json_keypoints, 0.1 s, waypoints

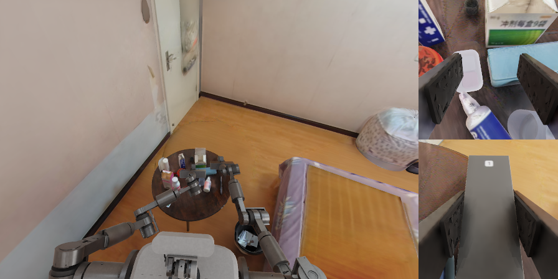R 840 -136 618, 74 3 -67, 5 -100 0, 37. L 721 50 655, 69 0 -72, 5 -100 5, 49. Camera -114 -56 1858, 69 1 -72, 5 -100 3
{"right": {"points": [751.1, -139.9, 698.3, 838.8, -107.3, 617.9, 841.5, -164.3, 618.0]}, "left": {"points": [638.4, 49.7, 741.8, 722.9, 15.5, 656.5, 719.2, 84.7, 653.2]}}

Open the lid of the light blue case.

{"right": {"points": [740.3, -142.6, 701.2, 827.8, -115.1, 620.5, 830.1, -161.0, 620.5]}, "left": {"points": [639.0, 50.9, 739.6, 722.7, 21.8, 653.6, 719.6, 80.6, 650.8]}}
